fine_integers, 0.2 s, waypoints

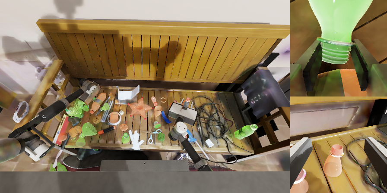R 588 -269 155, 83 -45 -33, -45 -89 8, 50. L 692 377 23, 23 13 -96, 85 -51 13, 24. Base. Head 0 57. Camera 145 -1 905, 54 0 -84, 0 -100 0
58754,-26932,15467,22786,-4761,15790,4993,69225,37746,2333,-26990,-15467,-4242,2412,0,0,0,-1,9981

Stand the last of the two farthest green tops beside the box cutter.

58738,-26943,15416,22786,-4761,15790,4961,69316,37750,2382,-26995,-15457,-4241,0,-1,2,2,1,9971
